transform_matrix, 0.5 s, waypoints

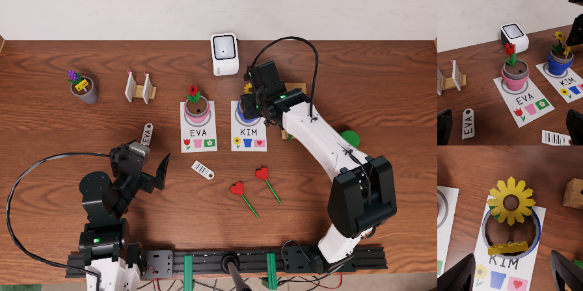R 435 -88 142, 48 10 -87, 21 -98 1, 59. L 266 194 217, 86 -40 -33, -42 -91 -1, 91. Camera 32 51 926, 33 -3 -94, -2 -100 3
right matrix: 0.851 0.211 0.480 0.435 0.189 -0.977 0.095 -0.088 0.489 0.010 -0.872 0.142; gripper: 0.059
left matrix: 0.299 -0.424 0.855 0.266 -0.147 -0.906 -0.397 0.194 0.943 -0.007 -0.333 0.217; gripper: 0.091

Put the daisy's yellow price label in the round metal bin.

right matrix: 0.832 0.324 0.451 0.441 0.296 -0.946 0.134 -0.081 0.470 0.022 -0.882 0.113; gripper: 0.060
left matrix: 0.299 -0.422 0.856 0.266 -0.147 -0.907 -0.395 0.194 0.943 -0.007 -0.333 0.217; gripper: 0.092
